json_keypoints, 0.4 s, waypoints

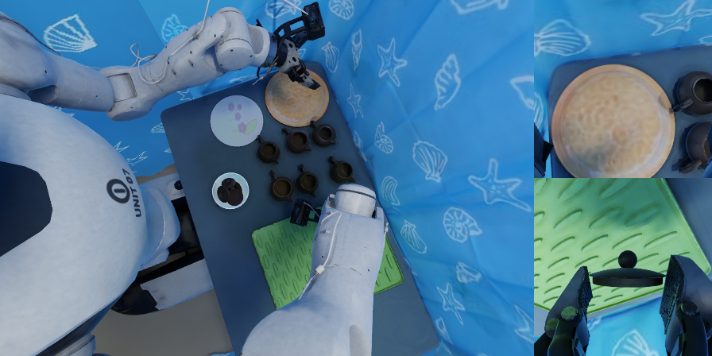R 494 -163 83, 11 -7 -99, 57 82 1, 56. L 562 243 212, 81 -13 -57, -14 -99 2, 120. Camera 297 -106 821, 7 17 -98, 94 -35 1
{"right": {"points": [480.7, -155.1, 201.9, 471.8, -194.3, 82.6, 515.6, -131.9, 83.1]}, "left": {"points": [464.6, 258.6, 280.4, 551.8, 174.0, 213.0, 572.1, 312.7, 210.9]}}

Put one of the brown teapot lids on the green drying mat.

{"right": {"points": [487.2, -161.7, 174.7, 490.1, -185.1, 55.7, 512.2, -157.3, 56.1]}}
